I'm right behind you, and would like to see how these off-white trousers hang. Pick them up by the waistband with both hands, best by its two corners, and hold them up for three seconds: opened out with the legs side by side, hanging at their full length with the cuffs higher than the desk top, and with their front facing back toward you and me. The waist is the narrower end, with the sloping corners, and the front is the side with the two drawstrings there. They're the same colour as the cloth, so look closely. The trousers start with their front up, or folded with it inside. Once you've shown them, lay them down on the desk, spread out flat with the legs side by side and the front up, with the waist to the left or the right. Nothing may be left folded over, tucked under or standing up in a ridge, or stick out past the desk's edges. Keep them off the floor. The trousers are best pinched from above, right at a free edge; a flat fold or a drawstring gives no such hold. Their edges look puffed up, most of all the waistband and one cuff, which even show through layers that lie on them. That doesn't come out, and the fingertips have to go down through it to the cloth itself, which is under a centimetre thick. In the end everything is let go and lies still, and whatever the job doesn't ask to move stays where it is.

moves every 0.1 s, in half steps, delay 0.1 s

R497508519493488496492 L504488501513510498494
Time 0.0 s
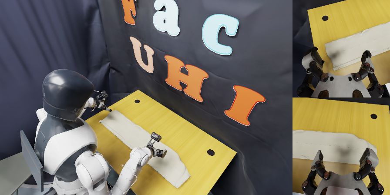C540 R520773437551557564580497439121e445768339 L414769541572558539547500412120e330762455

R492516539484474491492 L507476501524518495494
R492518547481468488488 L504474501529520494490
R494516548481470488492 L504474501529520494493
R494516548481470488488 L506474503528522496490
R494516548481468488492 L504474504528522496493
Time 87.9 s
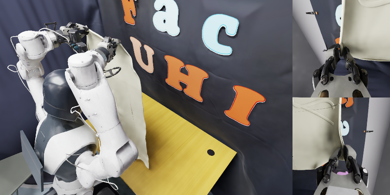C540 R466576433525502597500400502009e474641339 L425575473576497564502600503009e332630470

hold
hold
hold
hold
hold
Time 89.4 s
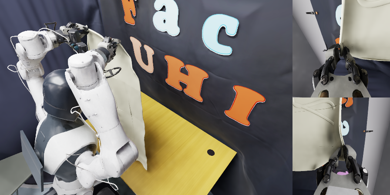C540 R466575433525502597500400502009e474641338 L425575473576496564502600503009e332630469

hold
hold
hold
hold
hold
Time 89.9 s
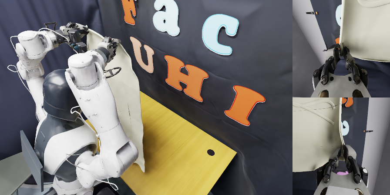C540 R466575433525502597500400502009e474641338 L425575473576496564502600503009e332630469

hold
hold
hold
hold
hold
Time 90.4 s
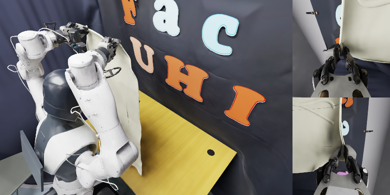C540 R466575433525502597500400502009e474641338 L425575473576496564502600503009e332630469

hold
hold
hold
hold
hold
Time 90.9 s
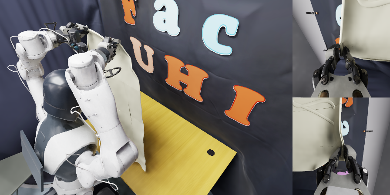C540 R466575433525502597500400502009e475641338 L425575473576496564502600503009e332630470

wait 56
R512522514497500503492 L515524513497500500492
R524546527496500504492 L528548528496500502492
R533562535493500505492 L537562536496500504492
R521540522494500503492 L525540523e482506499
R524528530 L528528528497502503492e486502495
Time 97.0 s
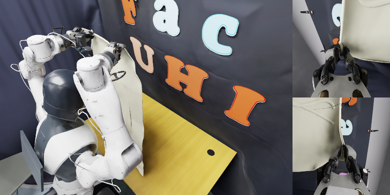C540 R470583437525505597503400505009e478644338 L430583478576499565502600500009e332632474

R532526545497500503492 L532524540
R541536556496500504492 L545534552497500503492
R526524537 L531524534
R526518540 L533518535
R535512551 L542512546
